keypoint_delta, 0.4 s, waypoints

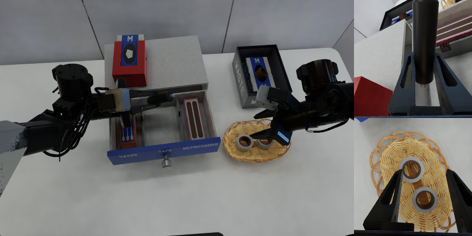R 198 579 288, -57 80 20, 33 1 94, 53. L -53 519 325, 94 22 27, 13 48 -87, 24. Camera 686, 0 88 47, 100 0 0

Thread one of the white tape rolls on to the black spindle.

R496500488501500488496500499 L500500500499494510502506490
